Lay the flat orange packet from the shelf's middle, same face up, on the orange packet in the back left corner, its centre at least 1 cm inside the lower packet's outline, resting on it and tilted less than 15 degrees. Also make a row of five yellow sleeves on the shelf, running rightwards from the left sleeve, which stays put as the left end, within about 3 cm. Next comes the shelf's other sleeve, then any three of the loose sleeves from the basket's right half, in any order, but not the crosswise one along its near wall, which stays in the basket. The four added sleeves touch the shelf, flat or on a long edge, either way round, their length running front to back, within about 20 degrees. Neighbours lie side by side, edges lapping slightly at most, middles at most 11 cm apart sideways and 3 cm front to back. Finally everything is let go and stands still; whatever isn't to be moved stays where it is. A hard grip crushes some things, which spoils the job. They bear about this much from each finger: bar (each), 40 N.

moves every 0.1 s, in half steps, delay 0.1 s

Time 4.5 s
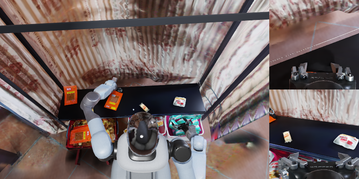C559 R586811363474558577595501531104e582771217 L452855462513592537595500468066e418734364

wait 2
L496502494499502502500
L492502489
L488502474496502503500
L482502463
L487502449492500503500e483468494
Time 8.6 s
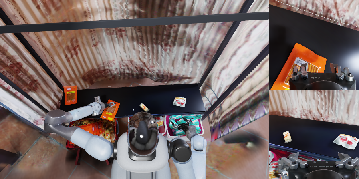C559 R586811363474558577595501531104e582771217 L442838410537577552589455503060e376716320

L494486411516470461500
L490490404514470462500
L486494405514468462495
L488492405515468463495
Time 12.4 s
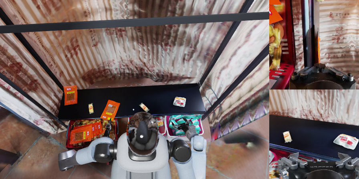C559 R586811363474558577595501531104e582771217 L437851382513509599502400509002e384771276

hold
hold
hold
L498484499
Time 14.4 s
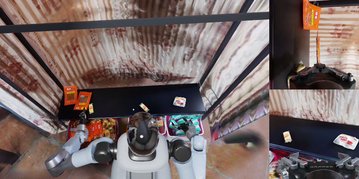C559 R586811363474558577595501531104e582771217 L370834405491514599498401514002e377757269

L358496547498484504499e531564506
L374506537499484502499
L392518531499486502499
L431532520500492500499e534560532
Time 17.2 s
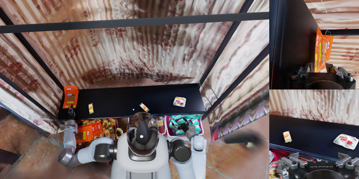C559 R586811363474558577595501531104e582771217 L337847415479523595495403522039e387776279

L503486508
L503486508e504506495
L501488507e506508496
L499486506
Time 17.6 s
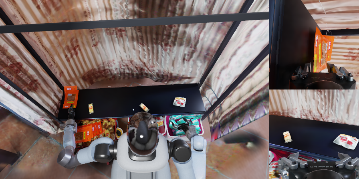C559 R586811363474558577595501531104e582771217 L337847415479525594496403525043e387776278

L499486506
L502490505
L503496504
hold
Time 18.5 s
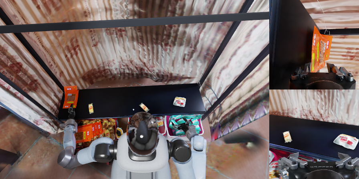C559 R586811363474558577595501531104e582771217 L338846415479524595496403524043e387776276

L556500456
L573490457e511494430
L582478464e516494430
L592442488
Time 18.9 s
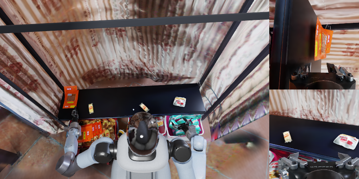C559 R586811363474558577595501531104e582771217 L349845407479524595496403524043e388773266

L603418507
L620410517501504498505
L628424515498506499505e513496464
L632452507485512504505e501488479
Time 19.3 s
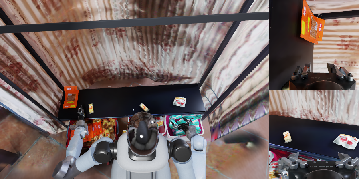C559 R586811363474558577595501531104e582771217 L369831408479526594496403525046e387769257

L626464505476516508500
L633472506472522513500
L645484503470522512500
L648494500471522510500e476488551
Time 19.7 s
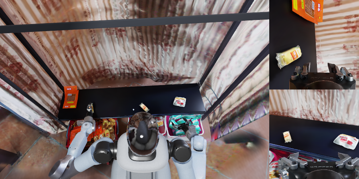C559 R586811363474558577595501531104e582771217 L394827408486542590506410543049e384764258

L649488503472522511500e486508562
L645488503471520510506
L648484506471520510506
L645482507472522511506
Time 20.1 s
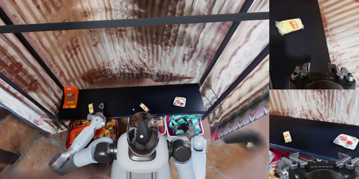C559 R586811363474558577595501531104e582771217 L422827407493562578521424562052e381765272

L647482508473522509500e546580604
L645484507473520509500e567590614
L647486508472520509500
L644484509472522511500
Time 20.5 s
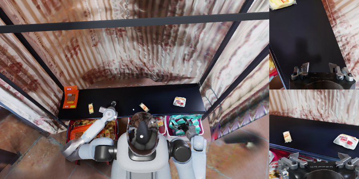C559 R586811363474558577595501531104e582771217 L450827406497578563536442573055e390778295

L639486511472520511500
L639492506471520510506
L633492510472520513506e524326738
L615494515473520520506e564326714
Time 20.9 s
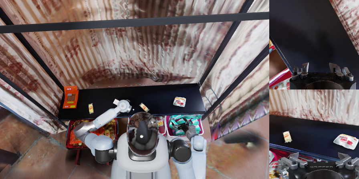C559 R586811363474558577595501531104e582771217 L480826404501590544549461578058e403775329

L618498518472520522500e611360677
L614506521474518521500
L609518517474516517500
L593526509476512513500
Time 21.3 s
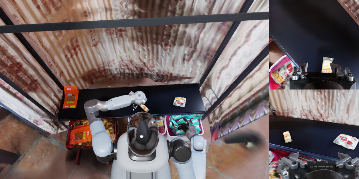C559 R586811363474558577595501531104e582771217 L506827404495597523564485575062e422752361

L574526511481510511500
L546520511487506509500
L527514508490502506500
L506508510
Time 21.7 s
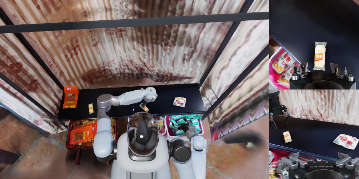C559 R586811363474558577595501531104e582771217 L521831404491599511570499571062e442748368

L499504506
hold
hold
hold
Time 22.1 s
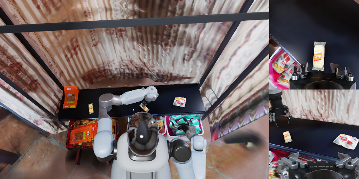C559 R586811363474558577595501531104e582771217 L521832405489599510570500571062e445747369

L498514504499500497505
L497526507497498496505
L493556510494496495506
L495574515491496491500
L493576510492496494500e505564476
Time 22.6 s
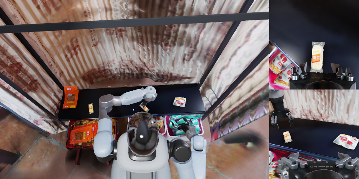C559 R586811363474558577595501531104e582771217 L522839407493599508570499571067e445751368

L493564505e509560476
L500552496
L501544498
L497528501500500500494
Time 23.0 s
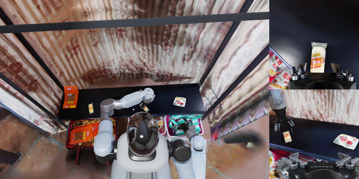C559 R586811363474558577595501531104e582771217 L521851409495600505569500572068e446760364

L496520498499500502494
L498510499500500500488
L500506500500500500488
L500502500500500500488
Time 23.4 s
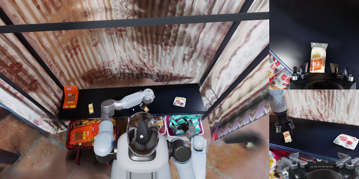C559 R586811363474558577595501531104e582771217 L521854409495600505569500572059e447762363

L497502501500500500488
L498502499500500500488
L500502500500500500488
L500500500502500501488
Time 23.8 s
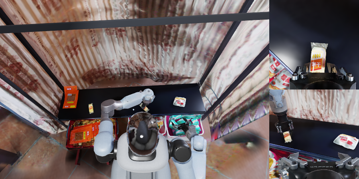C559 R586811363474558577595501531104e582771217 L520854409495600505569500572044e447762363

L499500502502500501488
L500500500500500500488
L500500500500500500488
L500500500500500500488
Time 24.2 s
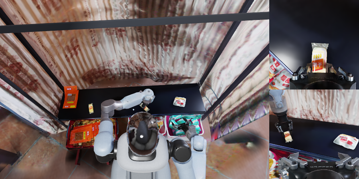C559 R586811363474558577595501531104e582771217 L520854409494600505569500572034e446762363

L500500500500500500494
L500484500500502500494
L500468500502506501494
L495440502504514502504
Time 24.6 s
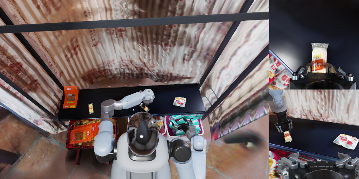C559 R586811363474558577595501531104e582771217 L520853408494600505570500572034e446761364

L488422503505518503500
L455430505506520501500
L428446503506522501500
L390472503505520503500
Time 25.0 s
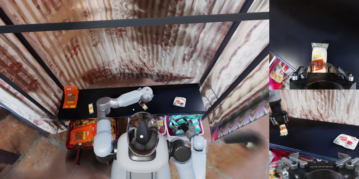C559 R586811363474558577595501531104e582771217 L514840409494599509578499562034e437755365

L377488501505522503500
L365498500505520503500
L366498498505520503500e385486443
L368496499507522503500e393484436
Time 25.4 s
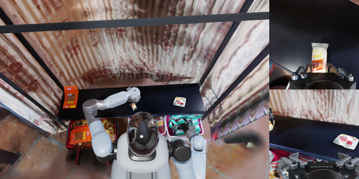C559 R586811363474558577595501531104e582771217 L488838410493599514587499550034e414750357

L370498498506520501500
L370498498505520503500
L366498498505520503500
L368498499505520503500
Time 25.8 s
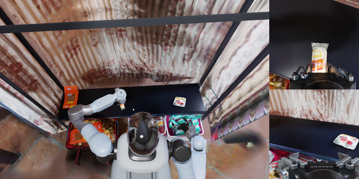C559 R586811363474558577595501531104e582771217 L461838410495598519593498536034e394746343

L364498502505518503500
L367498501505518503500
L363498499505518504500
L362498501505518504500e456478421
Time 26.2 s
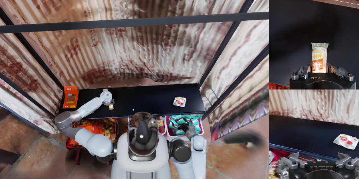C559 R586811363474558577595501531104e582771217 L434838410497597524598498521034e381739327

L361500503505518504500e465480426
L385516500504514502500
L410532499504510502500
L446544497
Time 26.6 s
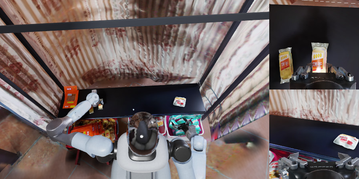C559 R586811363474558577595501531104e582771217 L410839411498596528600499508034e374735315

L467546495
L488540501e507496519
L494540499e508496521
L493528501
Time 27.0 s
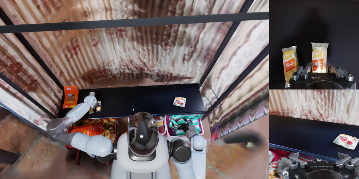C559 R586811363474558577595501531104e582771217 L405848410498596528600500507034e374735315

L494516504
L496508503
L499504502
hold
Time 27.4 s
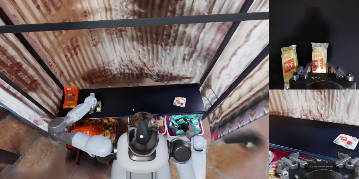C559 R586811363474558577595501531104e582771217 L404851411498596528600500507034e375735317

hold
L499500502500500500515
L497498501500500500515
L499498502500500500520
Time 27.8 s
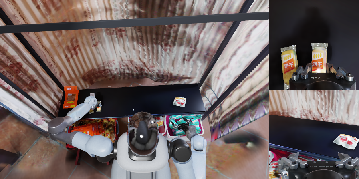C559 R586811363474558577595501531104e582771217 L404851411498596528600500507040e375735317

L500498500500500500512
L500498500500500500507e501486507
Le501486507
hold
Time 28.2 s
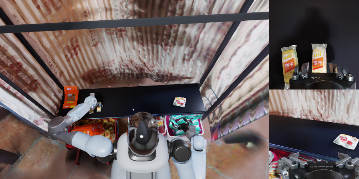C559 R586811363474558577595501531104e582771217 L404851411498596528600500507055e375734317

hold
hold
hold
L499486497
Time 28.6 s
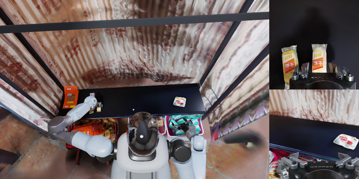C559 R586811363474558577595501531104e582771217 L404851411498596528600500507055e375733317

L500470496
L503448484502496501500
L508434473504494502500
L527450444504494500500
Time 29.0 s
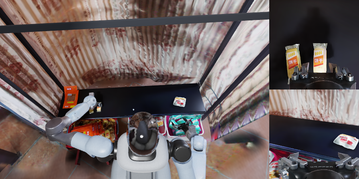C559 R586811363474558577595501531104e582771217 L404845408496596528600501509055e373731314

L541472418504494497500
L554498391501496498500
L556514378500496500500
L558526368501496498505
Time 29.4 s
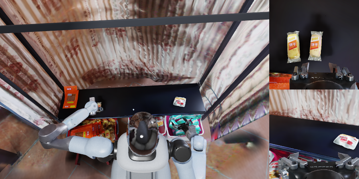C559 R586811363474558577595501531104e582771217 L410839392495595531599501515055e370727302

L555530367501496498505
L550536367498496499505
L546538371498496499500
L540542375500494500500
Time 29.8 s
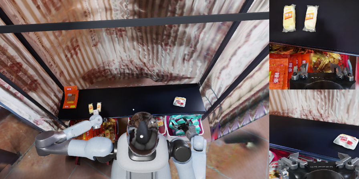C559 R586811363474558577595501531104e582771217 L420845369493594533598500519060e368725293

L536546373498494499500
L532542387496496498500
L521536404498496499500
L516524434
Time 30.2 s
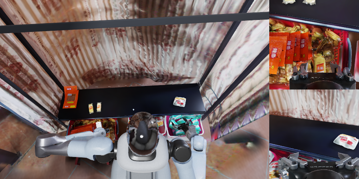C559 R586811363474558577595501531104e582771217 L425853348492593535597500523061e368725291

L513518451
L506508478
L503504488
hold
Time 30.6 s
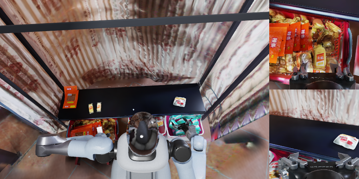C559 R586811363474558577595501531104e582771217 L427855340492594534597500523061e368727292

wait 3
L498514504
L497526510
L492554521500502500500
L492576527499504502500
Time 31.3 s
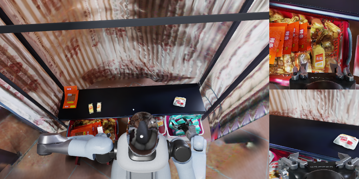C559 R586811363474558577595501531104e582771217 L428859342493594534597499523061e369729295

L485576526
L488566521
L486552515
L489542513e508528511
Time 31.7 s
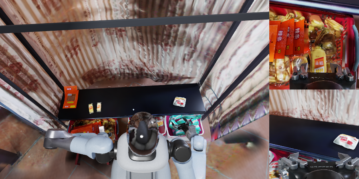C559 R586811363474558577595501531104e582771217 L427872347493594534598500521061e371737304

L489530508500498500494e504520502
L495520506500500500494
L494510504499500502488
L496504503500500500488
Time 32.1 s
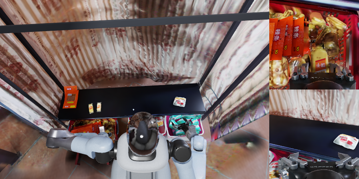C559 R586811363474558577595501531104e582771217 L426878348493594534598500521056e372741306

L497500501500500500488
L496500500500500500488
L496500500500498500488
L496500500499500502488
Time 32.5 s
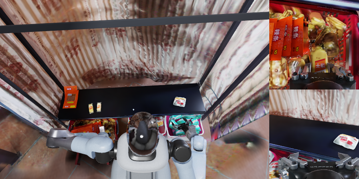C559 R586811363474558577595501531104e582771217 L427878348493594534598500521042e372741306

L497500501499500502488
L497500501500500500488
L499500502500500500494
L497500501500500500494
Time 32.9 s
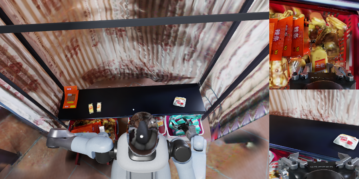C559 R586811363474558577595501531104e582771217 L426878348493594534598500521040e372741305

L498484499500500500494
L500466500500500500504
L502428505
L509400513
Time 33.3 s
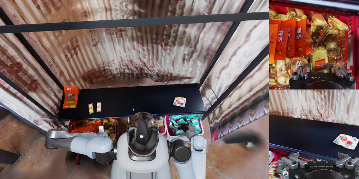C559 R586811363474558577595501531104e582771217 L425873348492594533598501521040e371737303

L510378529504504497500
L514370540504508497500
L509386569504508497500
L510406591504508497500
